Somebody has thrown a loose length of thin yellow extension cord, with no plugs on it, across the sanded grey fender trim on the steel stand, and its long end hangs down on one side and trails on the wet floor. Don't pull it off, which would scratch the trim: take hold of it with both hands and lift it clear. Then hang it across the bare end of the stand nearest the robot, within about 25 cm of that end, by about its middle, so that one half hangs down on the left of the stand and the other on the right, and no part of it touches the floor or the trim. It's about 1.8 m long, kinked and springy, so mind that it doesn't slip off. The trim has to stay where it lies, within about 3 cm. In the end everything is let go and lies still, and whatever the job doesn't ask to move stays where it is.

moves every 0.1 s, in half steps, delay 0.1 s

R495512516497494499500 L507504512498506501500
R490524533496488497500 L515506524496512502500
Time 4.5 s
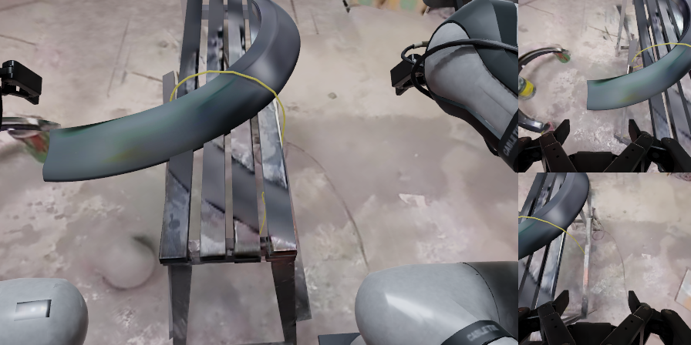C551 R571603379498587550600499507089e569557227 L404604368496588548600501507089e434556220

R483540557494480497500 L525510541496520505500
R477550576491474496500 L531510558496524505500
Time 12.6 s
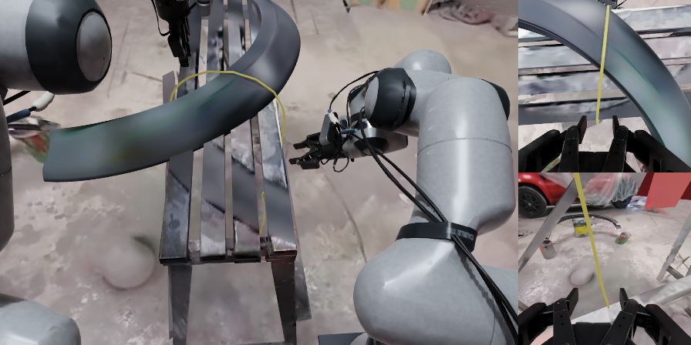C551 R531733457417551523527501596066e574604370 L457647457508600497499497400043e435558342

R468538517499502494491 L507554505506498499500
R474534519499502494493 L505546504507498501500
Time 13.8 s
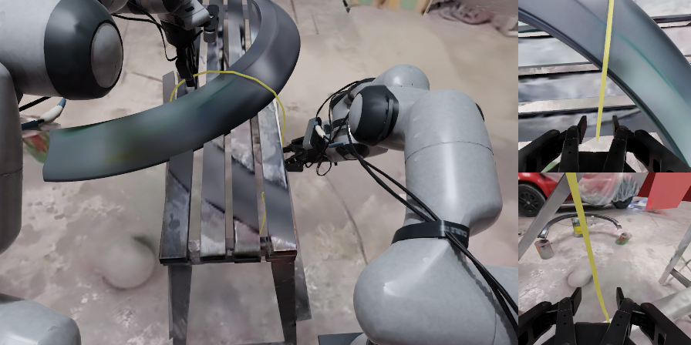C551 R521740459417550523527499596057e569612370 L459662458508600498499498400043e436562345

R501512506495502496460 L502504499504500500460
R501510506495502496460 L503504501504498500469
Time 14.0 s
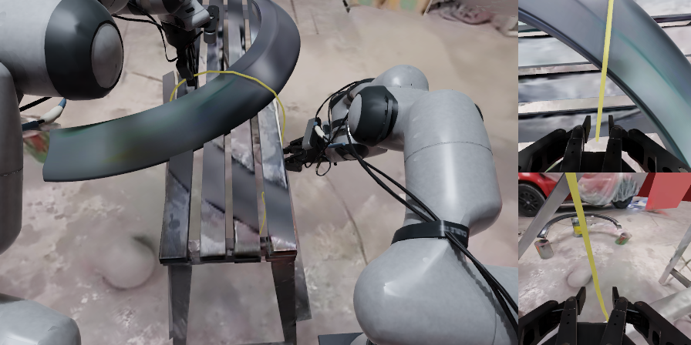C551 R521740460417550524527499596040e569612370 L459662458508600498499498400026e436562345

R500510504495502496465 L503504501504498500478
R501510502497502495474 L502504499504498500488
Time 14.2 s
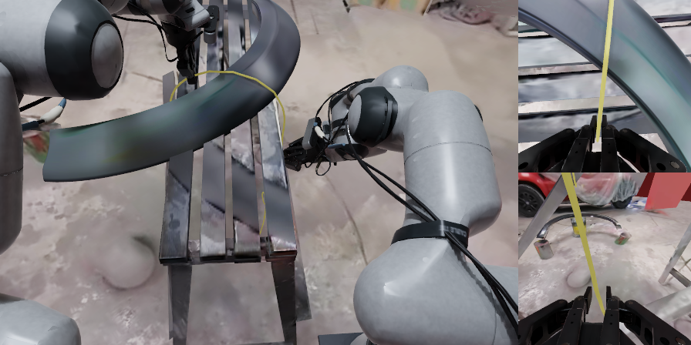C551 R521740460417550524527500596021e569613370 L459662459508600498499498400009e436562345

R500508500497500495484 L501502497503498501494
R499506498498500496493 L502500495503498501494
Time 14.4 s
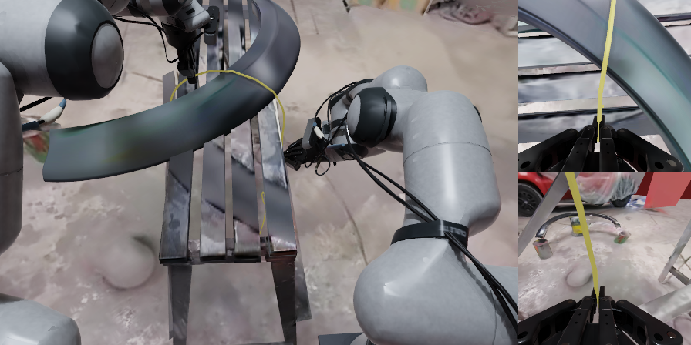C551 R521741460418551524528500596006e569613370 L459663459509600499499499400006e436562345

R502504499498500496494 L501496493500498500494
R504504495499500498494 L499496494
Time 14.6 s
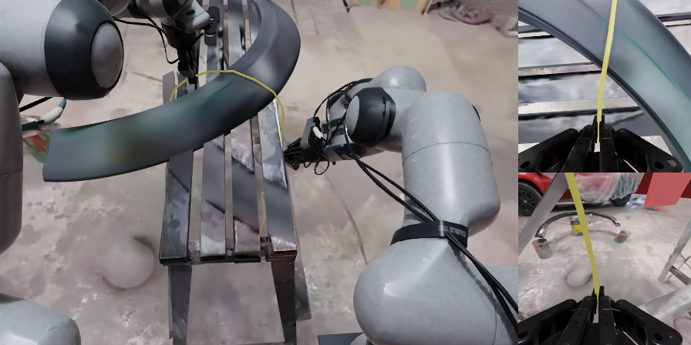C551 R521741461418552524528500596006e568613370 L459663459509600500499500400006e436562345

R504504495499498498494 L499496494
R504502495 L498498496
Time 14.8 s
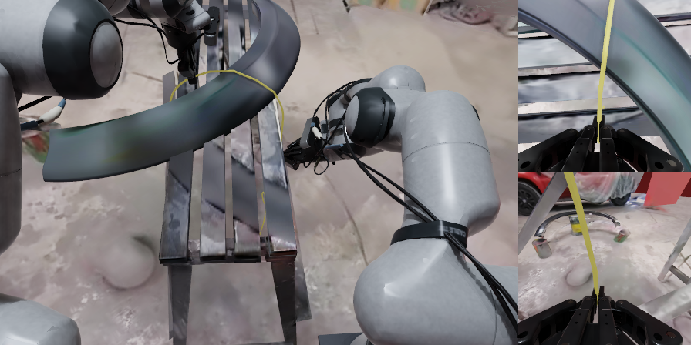C551 R521741461418552524528500596006e568613370 L459663459509600500499500400006e436561344

R504502495
R503502496
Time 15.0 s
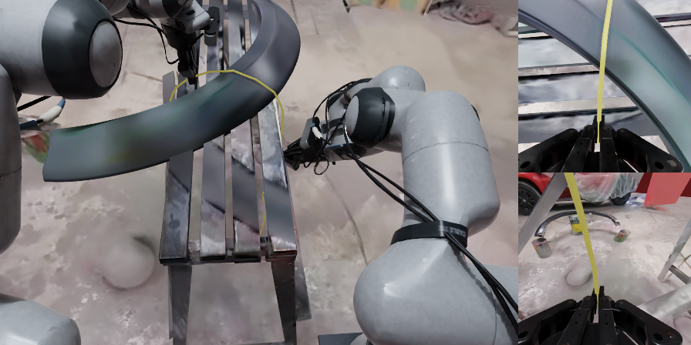C551 R521741461418552524528500596006e568613370 L459663458509600500499500400006e436561344

R503500496
hold
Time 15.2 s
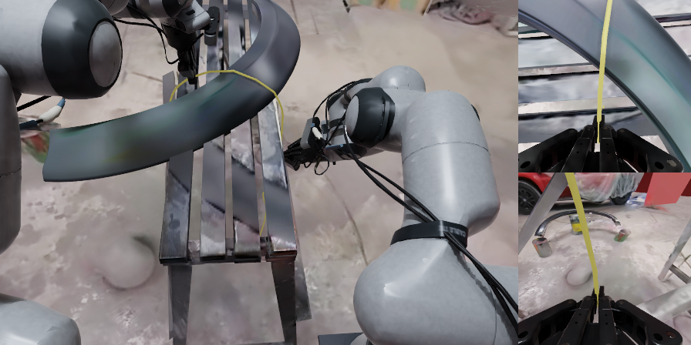C551 R521741461418553524528500596006e568613370 L459663458509600500499500400006e436561344

hold
hold
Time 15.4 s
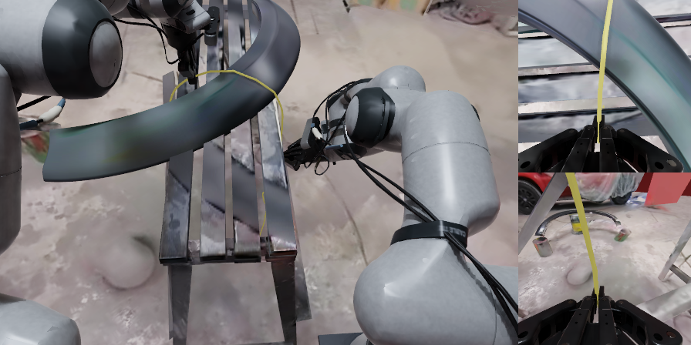C551 R521741460419553524528500596006e568613370 L459663458508600500500500400006e436561344

hold
hold
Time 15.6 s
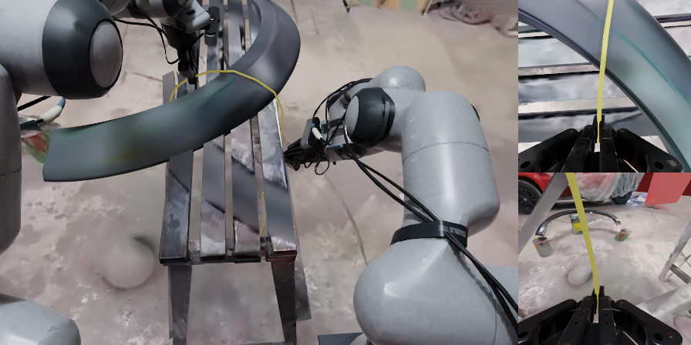C551 R521741460419553523528500596006e568613370 L459663458508600500500500400006e436561344

hold
R505476497499500498494 L490488499501500502494
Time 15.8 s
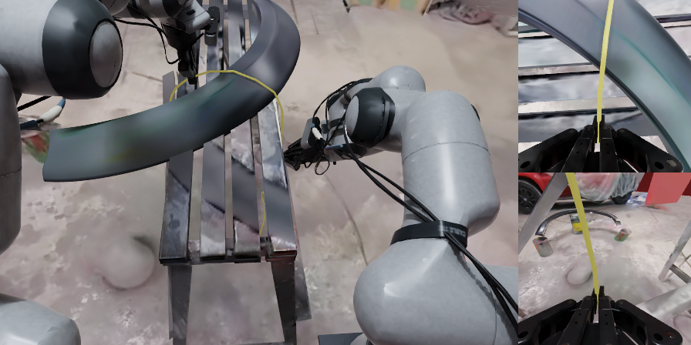C551 R521741460419553523528500596006e568613370 L459663458508600500500500400006e436561344

R511454494498500496494 L483474498
R520416491498498492494 L470454496500500504494
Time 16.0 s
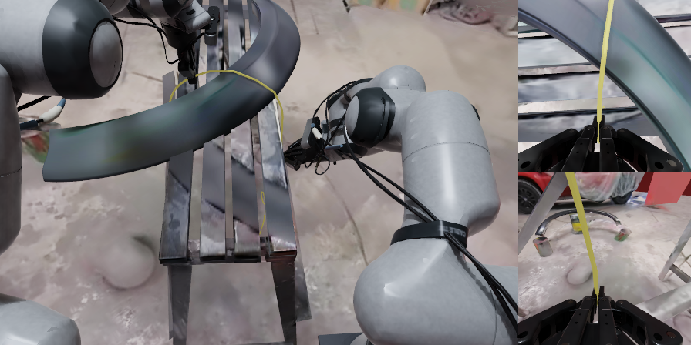C551 R522741461419553523528500596006e568613370 L459662458508600500500500400006e436561344

R526384486496498488494 L458438493499500507494
R532352478496496484494 L451422490498500508494
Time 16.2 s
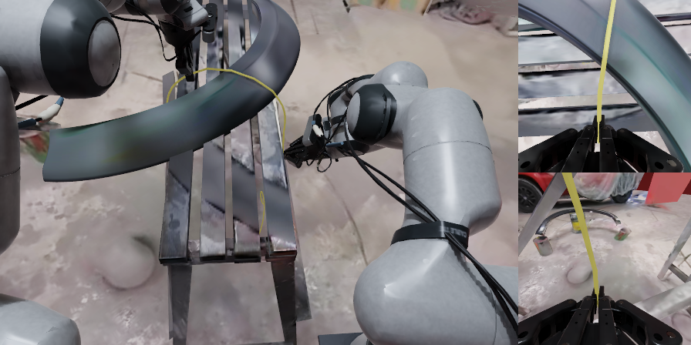C551 R523738461419555523527500596006e568609370 L457660459508600501501501400006e435560343

R535332472495496482494 L450412488499500510494
R535324463493496479494 L450408488499502510494
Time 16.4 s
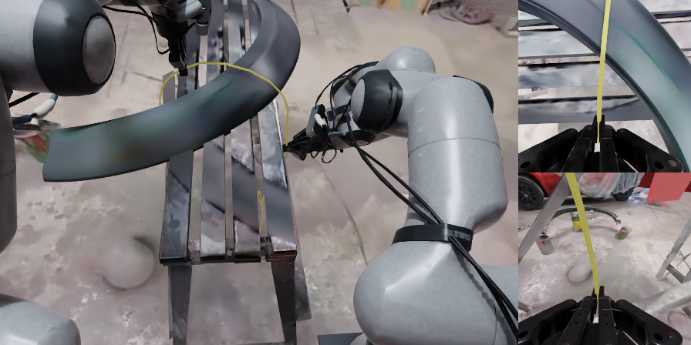C551 R526729462421557522526500597006e568601370 L453655458506600501502501400006e435558342

R524368460493498483494 L466434491499502507494
R521372455493498483494 L466436491499502507494
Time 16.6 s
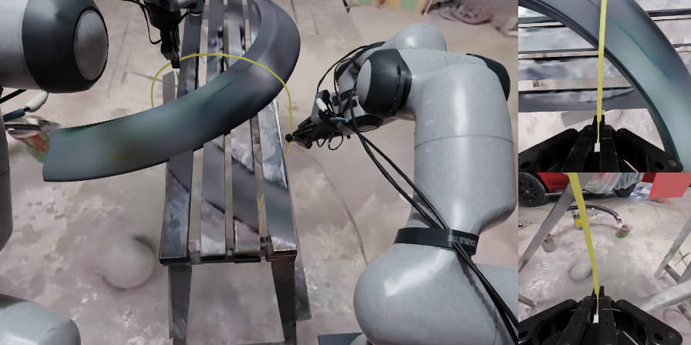C551 R529717463423561520525499597006e568590368 L450648458504600501502501400006e434555340

R521374450494498480494 L466434491497502506494
R525360450494496476494 L460426490497502506494
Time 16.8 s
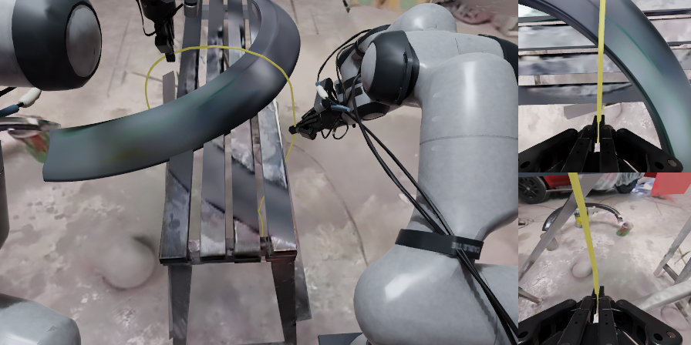C551 R531708461425564518524500597006e567582366 L447644457503600501503501400006e433554338

R525342450495494473494 L458414489498502505494
R523330449496494472494 L456408490
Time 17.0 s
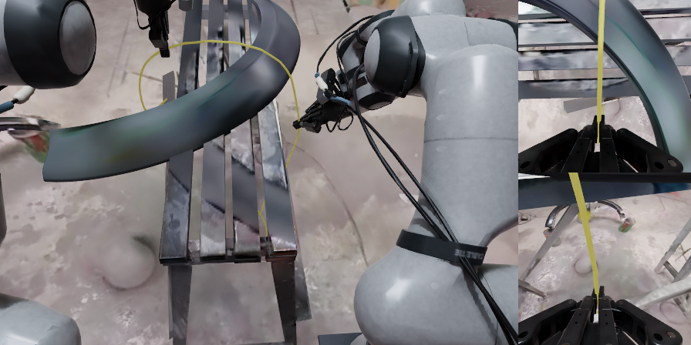C551 R534700460428568516522501598006e566574362 L444639456502600500504500400006e432552337

R518326445496492471494 L458406486
R514330442496490471494 L459408483499504503494
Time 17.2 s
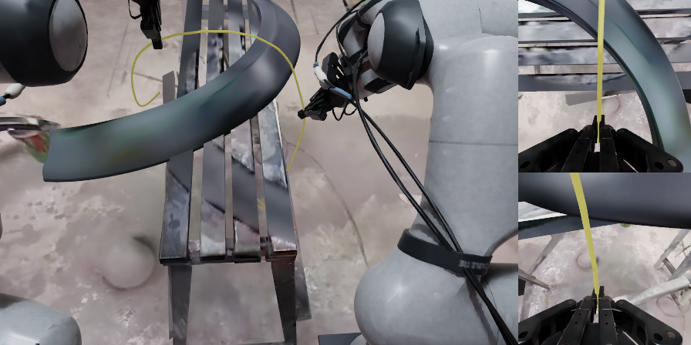C551 R536688459433573513520500598006e564565357 L441633455502600500505500400006e431550335

R512334437496490471494 L465408478
R507338433495490473494 L468408474499506503494
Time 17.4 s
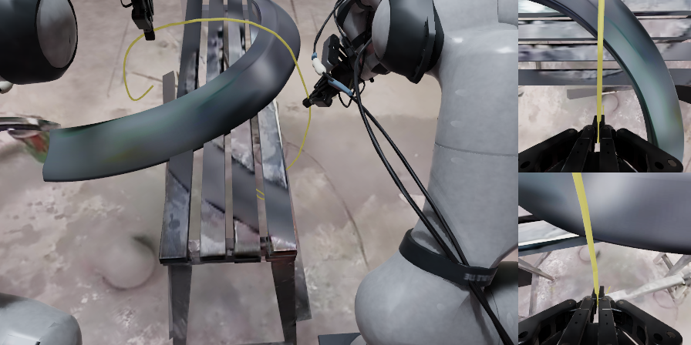C551 R538676457440579511517499598006e562557352 L438626453502600500506500400006e430548333

R502340428495488473494 L474404464499506503494
R499342426494488472494 L479402457500504500494
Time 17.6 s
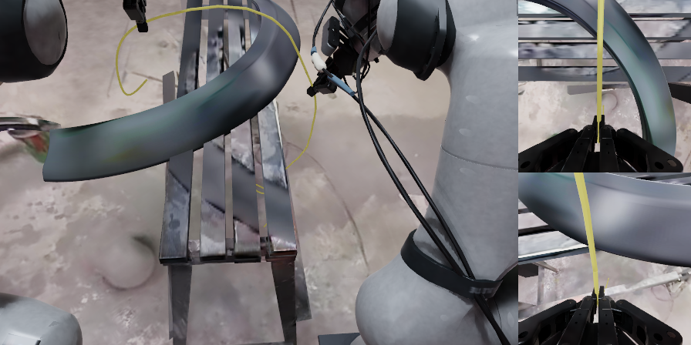C551 R539665455446584509515499599006e560551345 L436619451502600500507500400006e429546330

R495342423496486471494 L483400448
R492344422496486471494 L487400441499504498494
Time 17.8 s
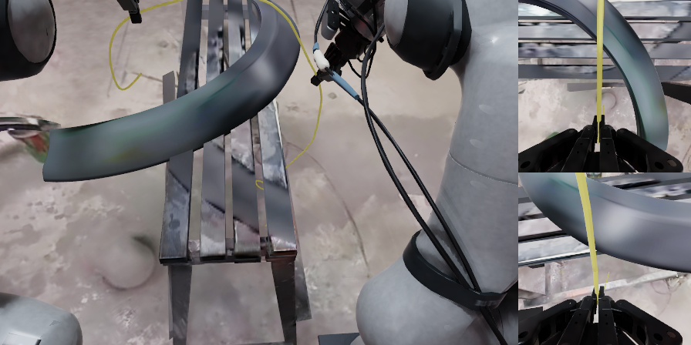C551 R540653452454588506511500599006e560545339 L434612448502600500508500400006e428543327

R490358426497488474494 L491410441
R490374431498488479494 L494422442499502498494
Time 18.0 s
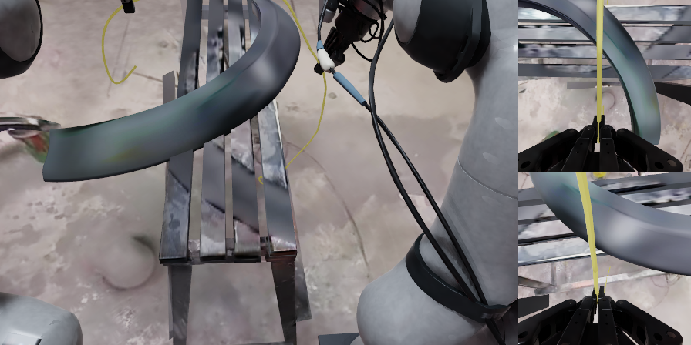C551 R540642448462592503508500600006e559541333 L433604444503600500508500400006e427541324

R491418446500492487494 L497450461
R492456459499494494494 L500476475
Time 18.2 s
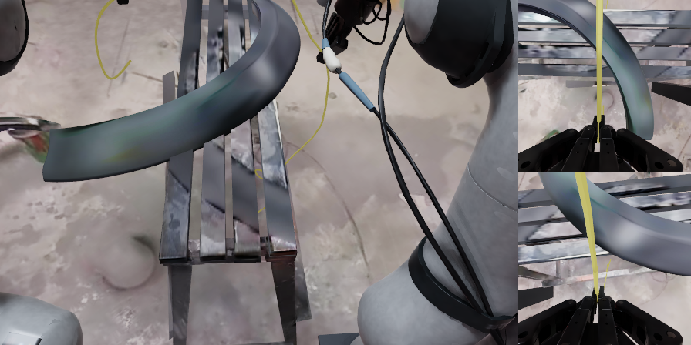C551 R540632445467595502506500600006e559538327 L433598440504600501508500400006e426539320

R492486473 L501496488
R492502477 L503504496
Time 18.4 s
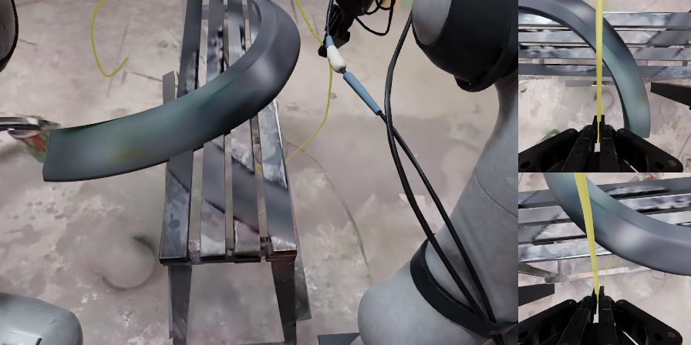C551 R540629443469595502505499600006e559536325 L432596438504600501508500400006e426538318

R490502478 L504506498
R490500481
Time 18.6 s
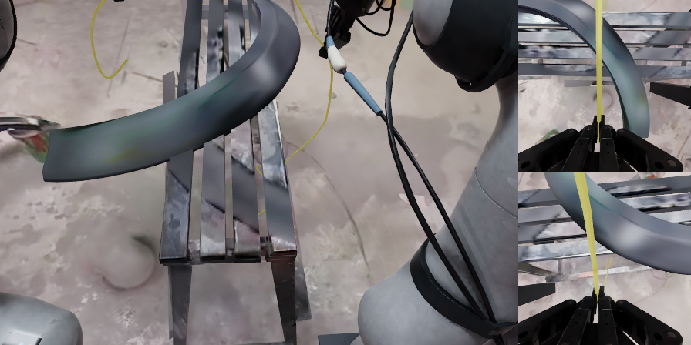C551 R541629443470595502505500600006e559536325 L432596438504600500508500400006e426538318

R489496483 L504498503
R491492487 L504498503
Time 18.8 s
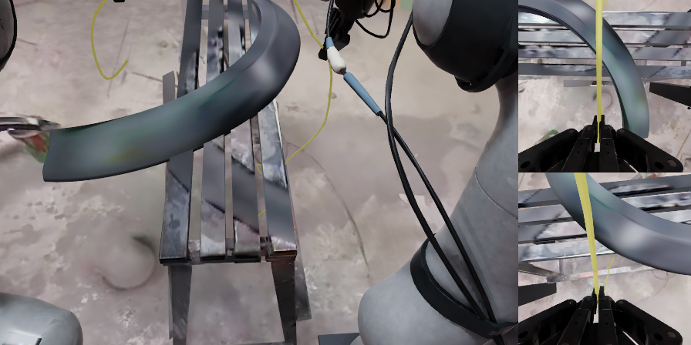C551 R540630442470595501505500600006e559536324 L432597437504600500508500400006e426538318

R495490491
R497492495 L499498503
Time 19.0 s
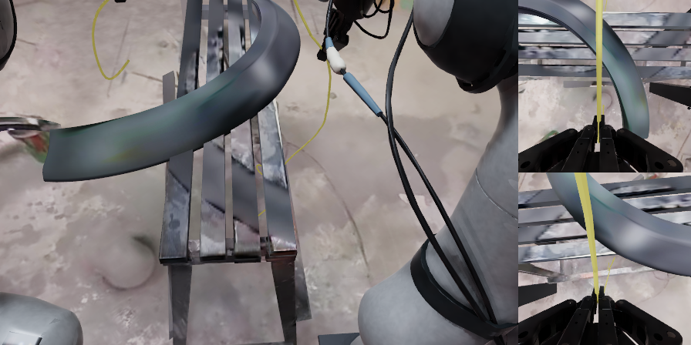C551 R539630441470595501504501600006e559536324 L433597437504600500508500400006e426538318

R501496497 L496498502
L495498503
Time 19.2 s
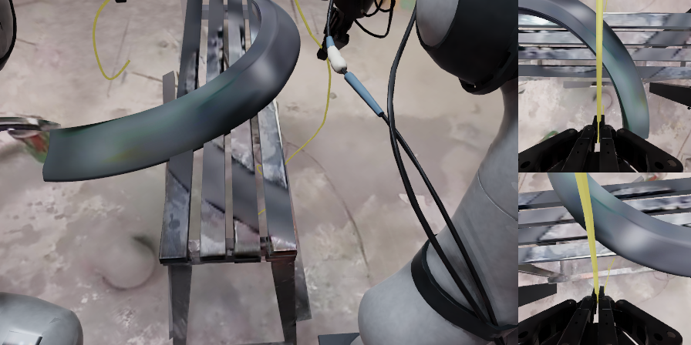C551 R539629440469595501504500600006e559535323 L433597437504600500508500400006e426538318

L497498504
R499504503 L499496503
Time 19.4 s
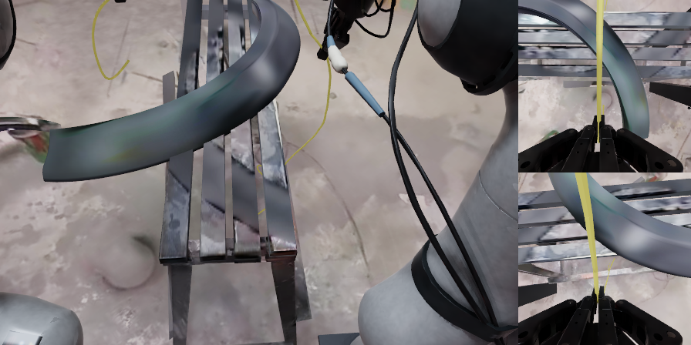C551 R539628440469595501504500600006e559535323 L433597437504600500508500400006e426538318

R499502503 L499498503
R500502504
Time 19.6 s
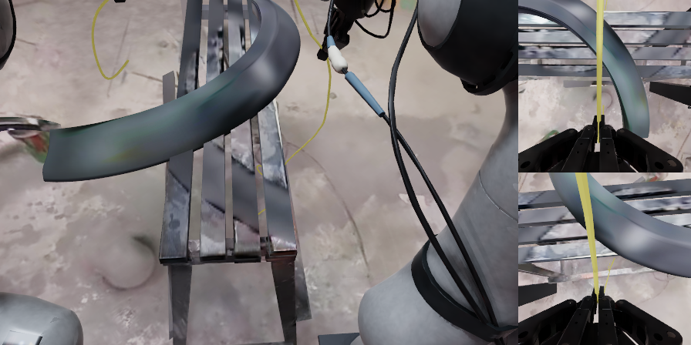C551 R539629440469595501503500600006e559535323 L433597438504600500507500400006e426538318

R500502504
R500502504
R500502504
R500502504
R500502504
R497502504
R497502504
R497502504
R497500504
R497500504
R497500504
R497498504
R494500485 L495500478
R491500466501498497494 L490500456501500497494
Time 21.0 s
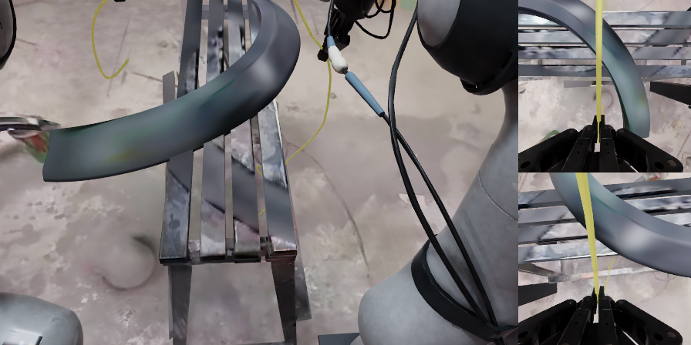C551 R540629440469595501503500600006e559535323 L433596438504600500507500400006e426538318

R488502440502498495494 L483498427500502496494
R488502418502498492494 L479498402501502493494
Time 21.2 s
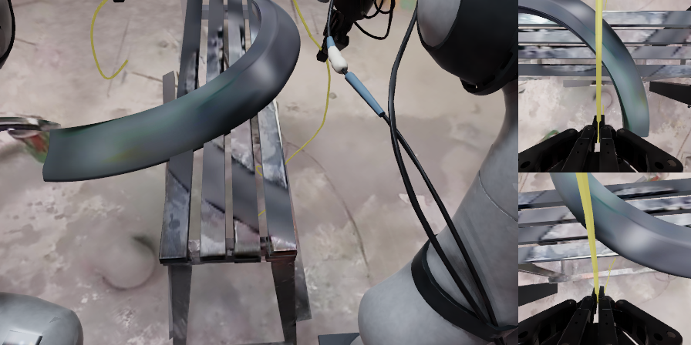C551 R539630439469595500503501600006e559535322 L432597436504600500507499400006e426537317

R491498412503498489494 L480496395502500492494
R492496405502498487494 L482498387504500491494
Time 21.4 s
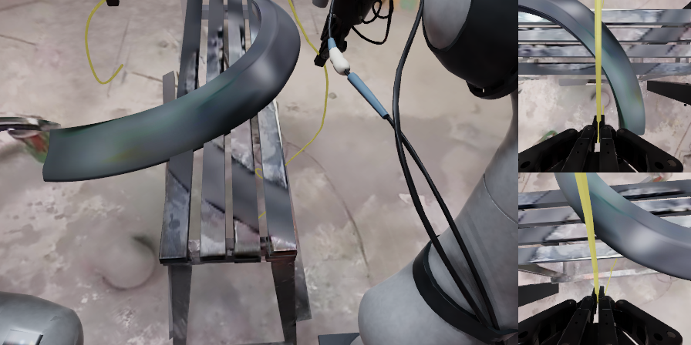C551 R537630435470595499502501600006e560534319 L430596431504600498506498400006e425535313

R492496400502498487494 L485502383506500490494
R492498397504500486494 L487508382508500489494
